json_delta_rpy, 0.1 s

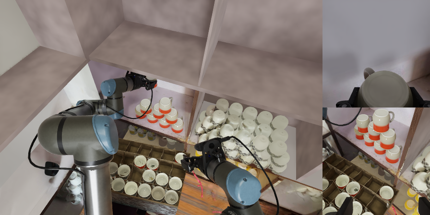R 454 -40 273, 56 43 -71, 61 -80 0, 87. L 871 287 195, 81 -42 -42, -47 -88 -3, 68. Camera 80 -20 1002, 59 19 -78, 30 -95 0

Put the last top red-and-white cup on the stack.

{"left": {"position": {"x": -1.0, "y": -2.1, "z": 3.0}, "rotation": {"roll": 0.2, "pitch": -0.2, "yaw": -0.6}, "grip": 0.50}}
